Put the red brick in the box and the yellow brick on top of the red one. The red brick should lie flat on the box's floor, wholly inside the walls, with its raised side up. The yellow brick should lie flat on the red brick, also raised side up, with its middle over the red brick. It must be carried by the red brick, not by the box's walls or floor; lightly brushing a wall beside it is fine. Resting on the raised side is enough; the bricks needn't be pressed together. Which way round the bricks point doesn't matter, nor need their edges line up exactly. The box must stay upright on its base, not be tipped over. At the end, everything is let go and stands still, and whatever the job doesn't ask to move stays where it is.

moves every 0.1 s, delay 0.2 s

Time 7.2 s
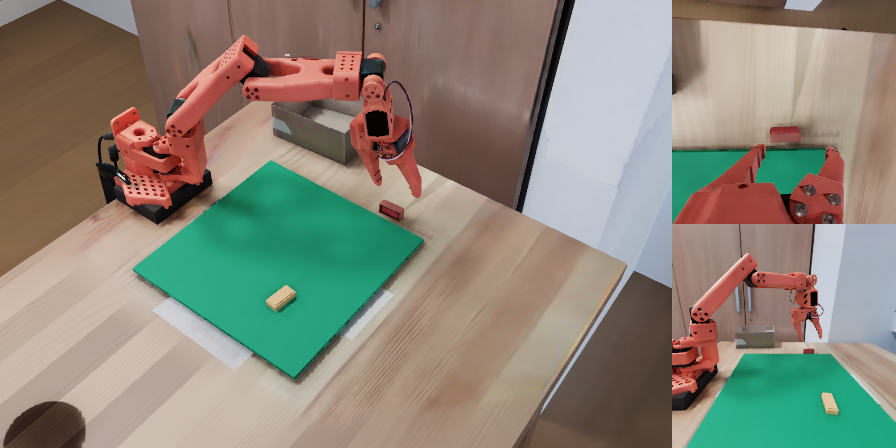C545 R515662425510599497418510557047

R500508500
R500505500
R499503500
hold
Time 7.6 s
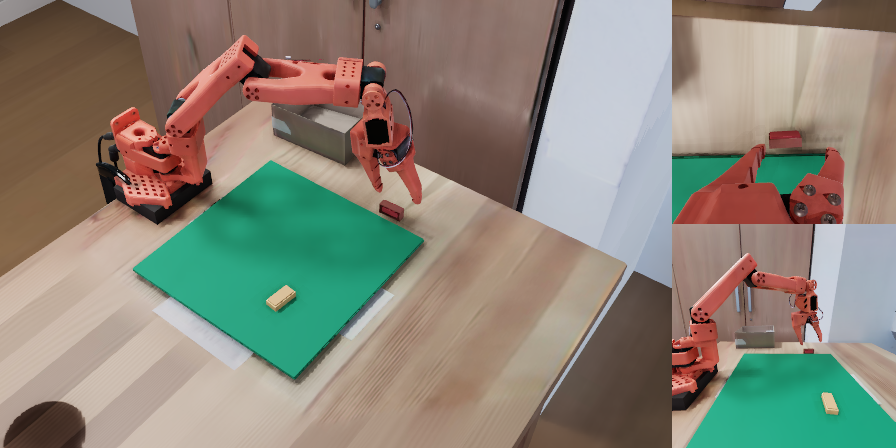C545 R515665425510599497418510557047

hold
hold
hold
R501504500500500501500
R501507499
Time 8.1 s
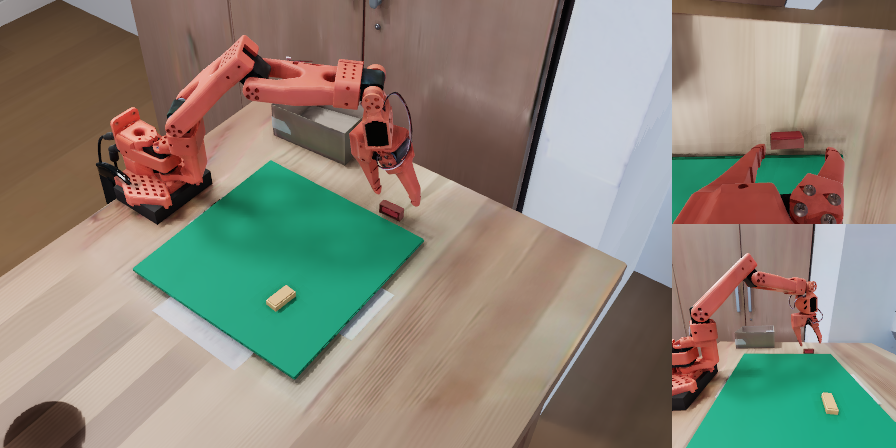C545 R515665425510599497418510556047

R500509500
R502506499
R500508499
R499509500
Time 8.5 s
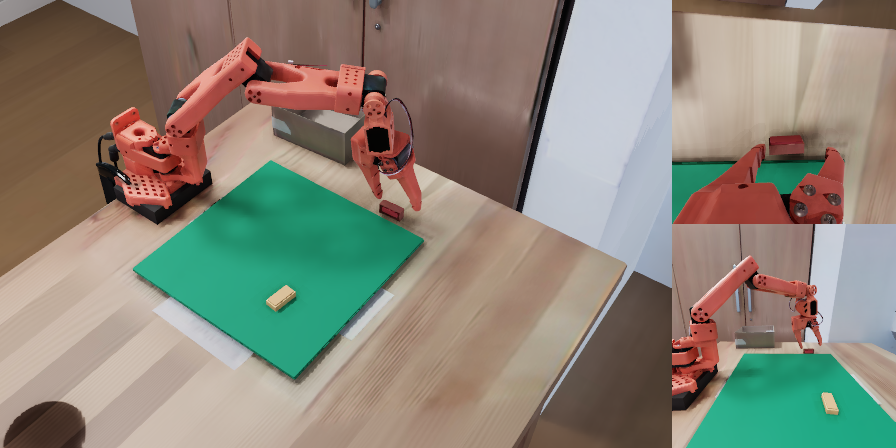C545 R516668425510599497418510556047

R499508500
R499504500500500501460
R499502500500500501460
R499502500500500501466
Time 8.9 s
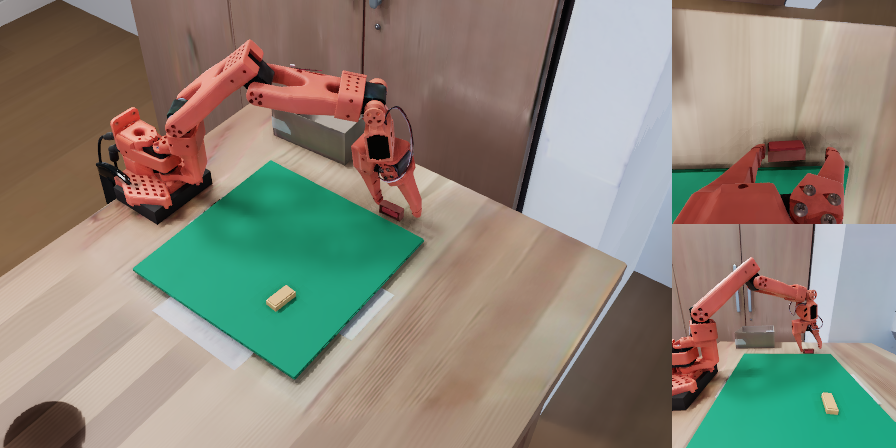C545 R516670425510599497418510556035

R499502500500500501471
R499501500500500501471
R499501500500500500471
hold
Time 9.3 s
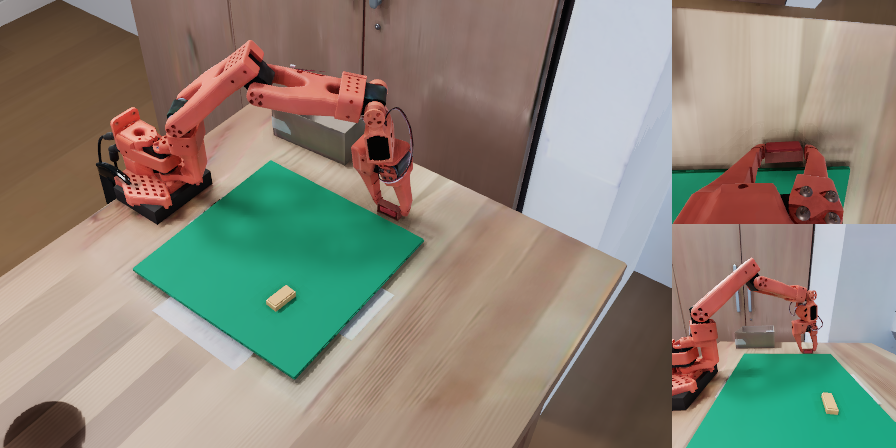C545 R516670425510599497418510556030

hold
hold
hold
R499486499500503498490
